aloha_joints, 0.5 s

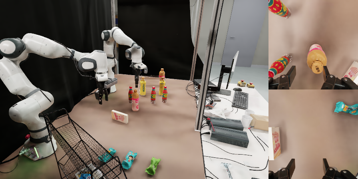R joints -5 -31 44 -140 22 115 38, 304 -237 271, -1 -1 -100, -25 -97 1, 60. L joints -8 2 -32 -119 2 121 -57, 429 180 248, -1 -1 -100, 28 -96 1, 60. Camera 810 -1182 805, -26 88 -39, 96 28 0
[-0.139, 0.043, -0.560, -2.085, 0.030, 2.118, -0.986, 0.68, -0.080, -0.546, 0.770, -2.449, 0.385, 2.004, 0.664, 0.68]

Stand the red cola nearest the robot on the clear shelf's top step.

[-0.155, -0.397, -0.457, -2.563, -0.193, 2.192, -0.734, 0.68, -0.080, -0.546, 0.770, -2.449, 0.385, 2.004, 0.664, 0.69]
